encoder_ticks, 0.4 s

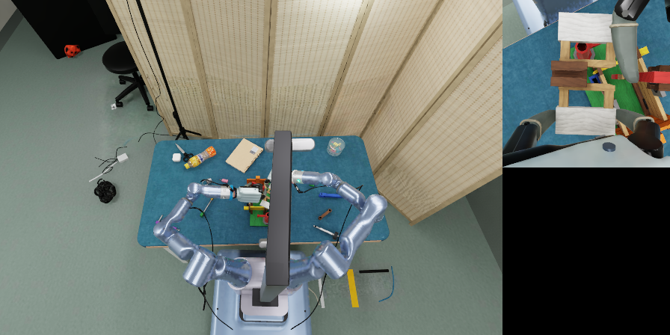R joints 48 -68 54 -84 142 29 121, 401 -66 212, -25 8 -96, 42 91 -3, 65, tips -5 56 135, -4 139 143, -12 86 85, -30 86 81, -49 91 78. L joints -35 -92 -75 -79 37 -62 164, 390 22 252, 76 -39 -52, -45 -89 2, 65, tips -8 54 136, -8 139 145, 5 86 85, 23 87 81, 41 93 78. Camera -154 43 1403, 49 1 -87, -1 -100 -1
2597,1279,2667,1089,3666,2374,3421,65,-5,56,135,-4,139,143,-12,86,85,-30,86,81,-49,91,78,1647,1005,1195,1151,2471,1338,3918,65,-8,54,136,-8,139,145,5,86,85,23,87,81,41,93,78

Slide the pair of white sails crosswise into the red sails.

2617,1260,2666,1128,3675,2391,3428,20,-5,56,135,-4,139,143,-12,86,85,-30,86,81,-49,91,78,1647,1005,1195,1151,2471,1338,3918,21,-8,54,136,-8,139,145,5,86,85,23,87,81,41,93,78
